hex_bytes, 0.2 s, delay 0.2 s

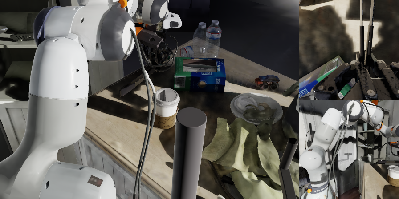R 21 726 1093, 0 100 -1, -80 1 60, 20. Camera 836, 0 63 78, 100 0 0

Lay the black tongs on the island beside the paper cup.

7E272D7E78038059CDFF9
